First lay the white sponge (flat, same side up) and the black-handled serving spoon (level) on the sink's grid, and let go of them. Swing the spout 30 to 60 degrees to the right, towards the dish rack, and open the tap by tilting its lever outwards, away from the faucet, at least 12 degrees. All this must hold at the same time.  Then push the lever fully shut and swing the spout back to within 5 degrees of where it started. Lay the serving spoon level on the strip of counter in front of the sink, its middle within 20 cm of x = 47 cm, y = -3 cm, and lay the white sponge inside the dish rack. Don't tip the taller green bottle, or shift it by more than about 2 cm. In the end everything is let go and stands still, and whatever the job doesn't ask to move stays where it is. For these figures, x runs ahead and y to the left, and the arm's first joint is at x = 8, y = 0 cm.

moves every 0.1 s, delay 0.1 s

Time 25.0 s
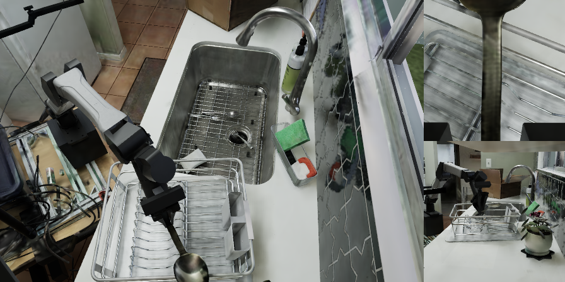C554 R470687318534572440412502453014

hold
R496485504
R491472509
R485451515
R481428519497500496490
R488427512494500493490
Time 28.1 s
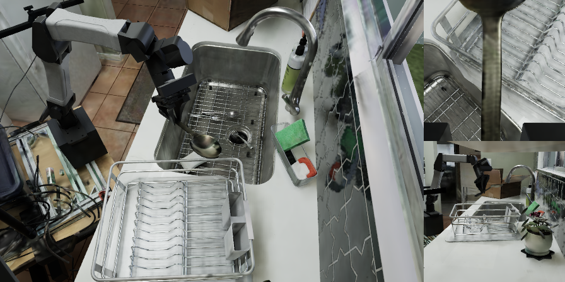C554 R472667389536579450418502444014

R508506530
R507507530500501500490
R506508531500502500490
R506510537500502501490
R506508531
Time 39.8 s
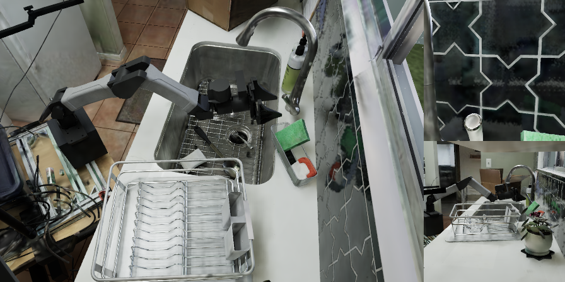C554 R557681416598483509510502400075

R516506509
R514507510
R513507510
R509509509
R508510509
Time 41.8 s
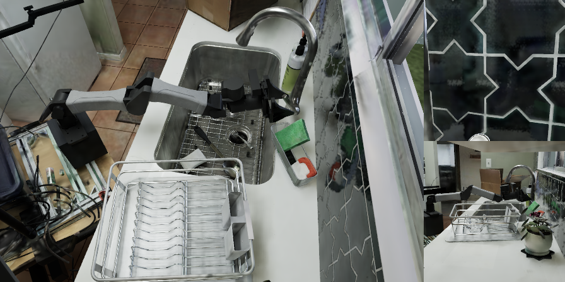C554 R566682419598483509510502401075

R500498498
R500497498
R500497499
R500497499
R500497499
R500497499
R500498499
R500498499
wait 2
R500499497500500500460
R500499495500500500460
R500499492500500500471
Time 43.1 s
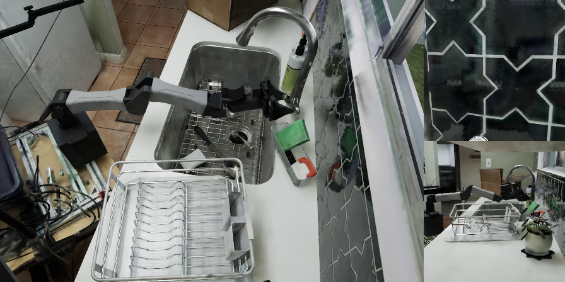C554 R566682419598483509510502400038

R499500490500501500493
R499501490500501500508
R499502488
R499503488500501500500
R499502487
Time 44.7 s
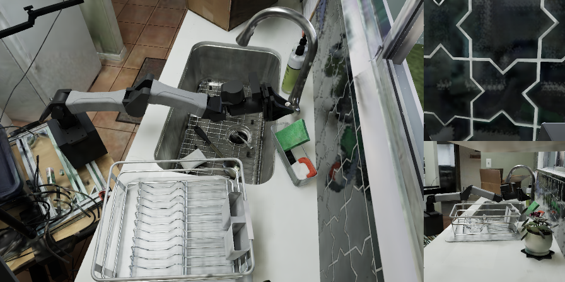C554 R566681413598482507508501400030

R500502498
R500502500
R500502501
R500502501
R500502501
R500502501
R500502501
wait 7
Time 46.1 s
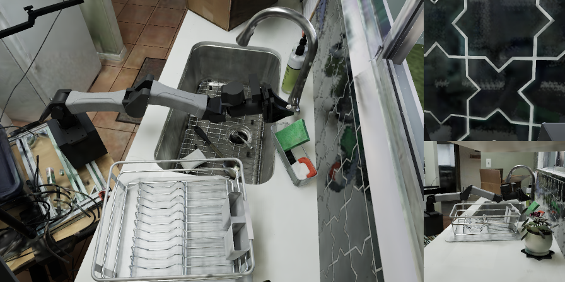C554 R566682412598483507508502400030

hold
hold
hold
R500497501500501500540
R500496502500500500540
R499487502500500500530
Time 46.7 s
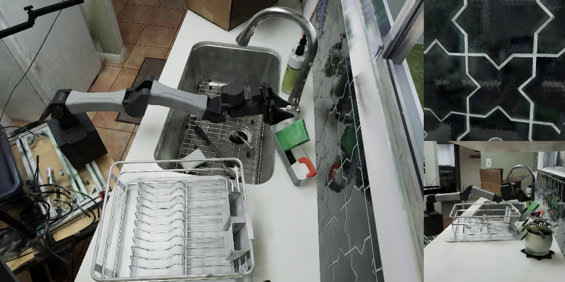C554 R566683412598484507508502400066

R499476502500500499509
R497463503
R495444502500500495500
R492438502500500493500
R490440502500500492500
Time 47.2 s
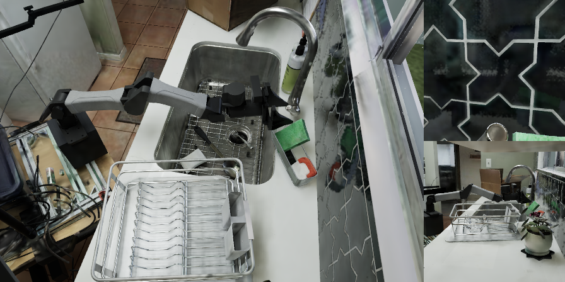C554 R565684412599490507507503400074

R489451502500500493500
R489465501500500495500
R488472501500500496500
R488473501500500495500
R486468500500500494500
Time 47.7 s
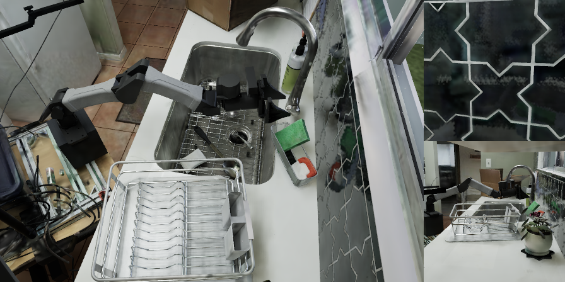C554 R560678413599489507507502400074

R485463500500500494500
R480462499500500494500
R476462498500500493500
R470466498500500494500
R466470498500500495500
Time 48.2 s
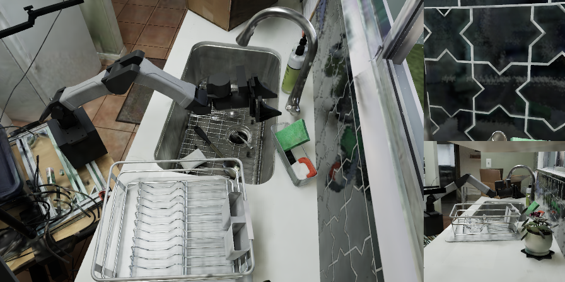C554 R551676412599488507507502400074

R463470505500500496500
R462467512500500496500
R473466512500500495500
R476462517500501495500
R475463526500501495500
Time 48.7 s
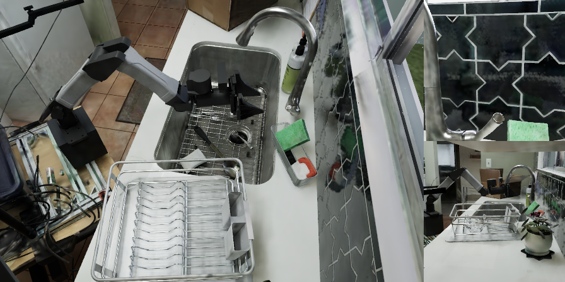C554 R537673413599490506506503400074

R471462533500501496500
R470459536500500496500
R470458533499501496500
R470460531499502497500
R478468523499503497500
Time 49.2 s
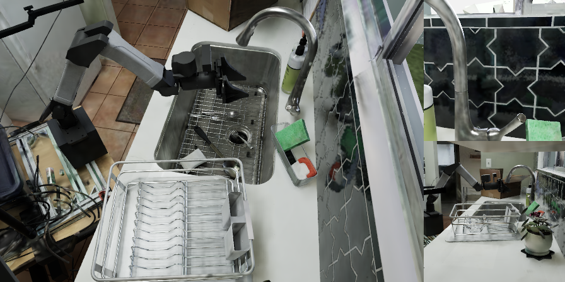C554 R525665426599491506506503400074

R478471523500503498500
R475474523500503499500
R470471527
R477470523500502497500
R478469525500502497500
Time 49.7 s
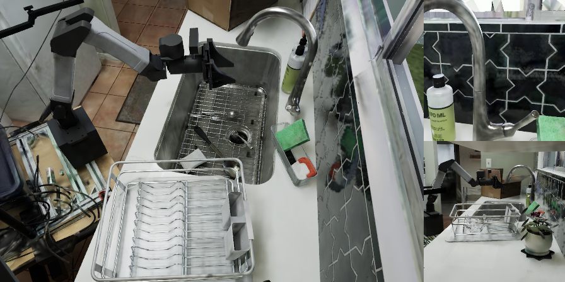C554 R515659436600493505505502400074

R478472527500503499500
R475473533
R480473527500502498500
R488474527500503498500
R494476530500504499500
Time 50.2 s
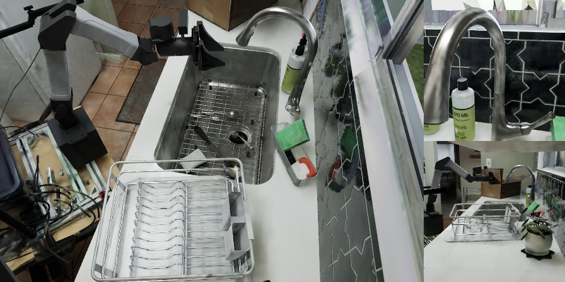C554 R508654447600497504504501400074

R497474536500503498500
R500466532501503495500
R510470522502503495500
R517479513501503497500
R521485512501503497500
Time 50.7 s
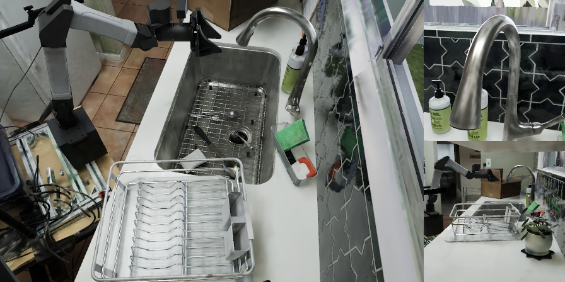C554 R508649457600498502502501400074

R518490513
R515491513
R513489513
R512487513
R511488513
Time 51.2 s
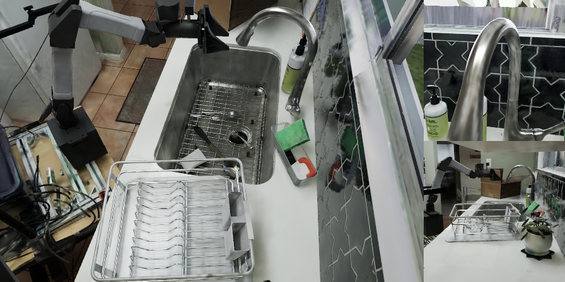C554 R513649459600498500500501400074

R511490514
R510491514
R508491512
R505491510
R504490509
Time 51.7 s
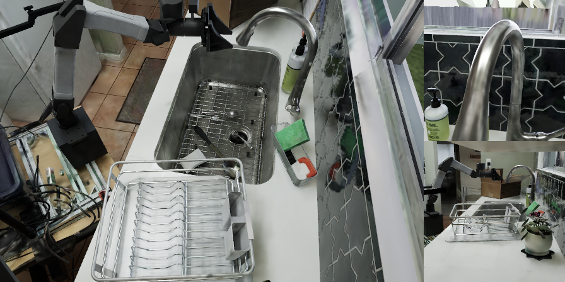C554 R515648460600498500500501400074

R504490509
R504490509
R503493508
R501497505
hold
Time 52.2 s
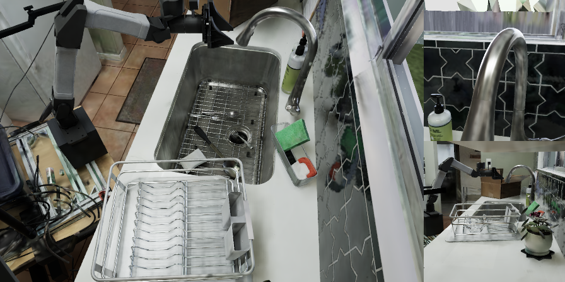C554 R516646463600496501501501400074

hold
hold
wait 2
R508499501
R516499503
R526500503
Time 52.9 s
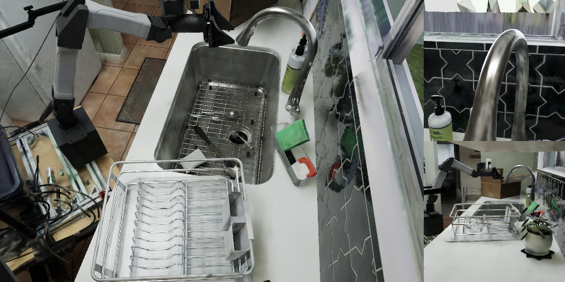C554 R519645464600495501501501400074

R532502502
R534501498
R532500495
R521499481500499501483
R509499470500498500483
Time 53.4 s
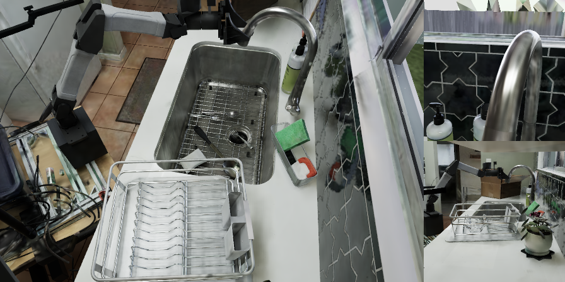C554 R531646465600496500500501400063

R500499463501496500494
R493499459500495500506
R489498453500495501500
R489495447500497501500
R491494445501497500500
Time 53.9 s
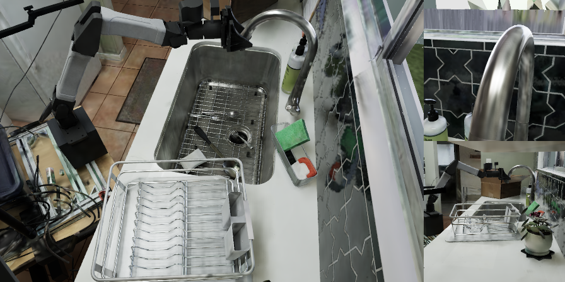C554 R531647455600497509509501400057

R492493446501497499500
R494493450501496499500
R494493454501495499500
R493492467501496499500
R493491471501496499500
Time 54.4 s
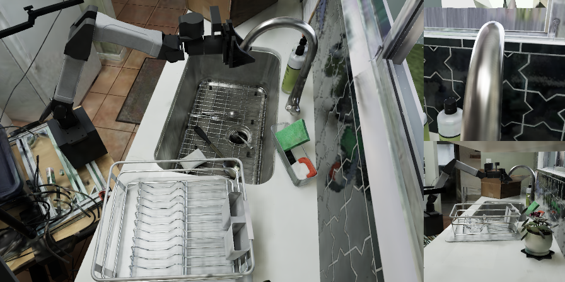C554 R532648437599498513513501401057

R494490474501496499500
R494490474501496499500
R495490475
R495490478
R496490481502498499500
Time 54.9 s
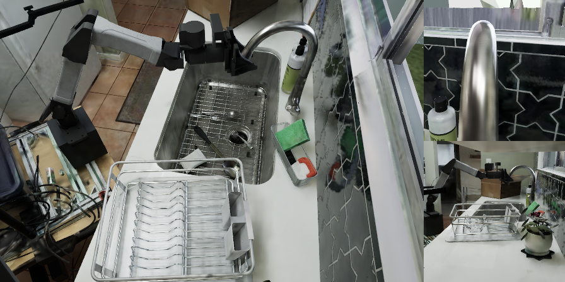C554 R532648431599498517517501401057

R497490482
R497490481
R498490480
R499490480501499499500
R499490483
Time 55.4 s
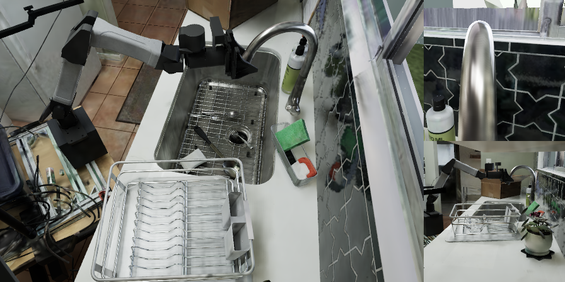C554 R532648429598498519519501402057

R499491485
R499493487
R499495488
R499495489
R499496492
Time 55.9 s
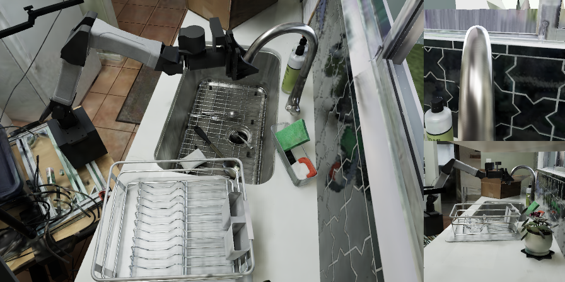C554 R532647425598497520520502402057

R499496497
R499496500
R499496501
R499496501
R499496501
R499496501
R499497500
R499497500
R499497501
R499497501
R499497501
R499497500
R499497500
R499497500
R499497500
R499497500
R499497501
R499498500
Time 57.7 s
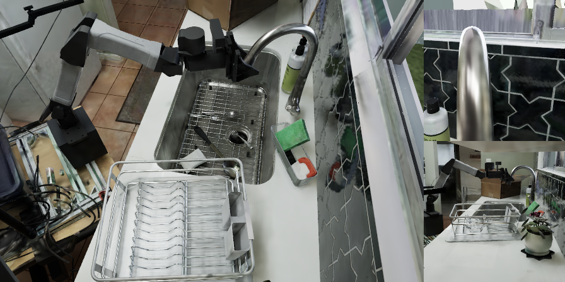C554 R532646424598497519519502402057

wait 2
R500502501
R500503501
R498502507
R497502512
R494503521
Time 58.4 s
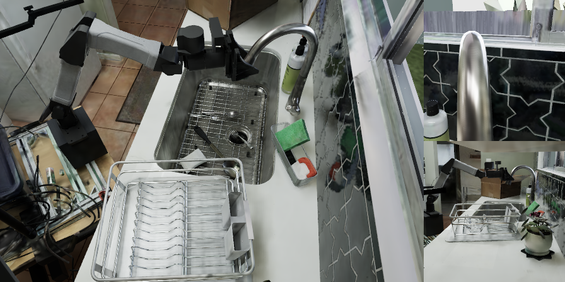C554 R532645424598496519519502402057

R492504529500501501500
R491507538500502501500
R493510541500503502500
R495513539500504502500
R496513542499503502500
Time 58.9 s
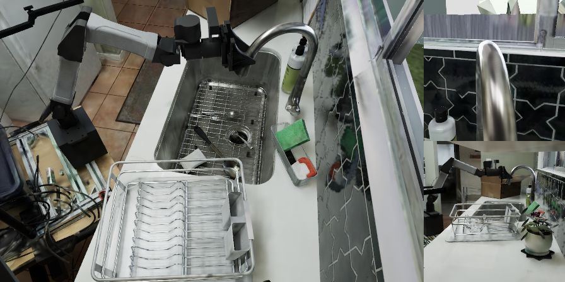C554 R530642433599495513513503401057

R497514545499502503500
R498514547499502503500
R502513546499502502500
R506513545499503502500
R511515543498503502500
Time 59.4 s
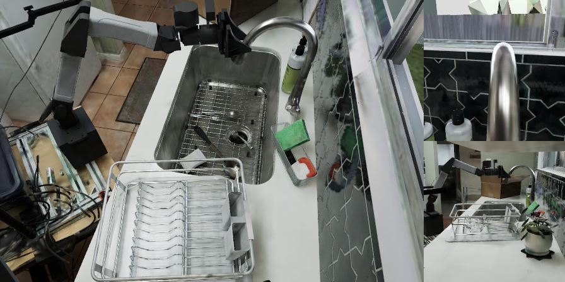C554 R529640448600493507507503400057

R513523542498503504500
R511528533498501505500
R511529530497501505500
R512529528497501505500
R512529530497500504500
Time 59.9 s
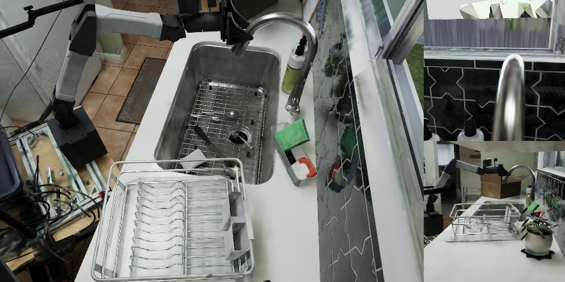C554 R531638456600492501501504400057

R510530531497499504500
R509530529497498505500
R509530527497498505500
R509530526497498505500
R509530527497498505500
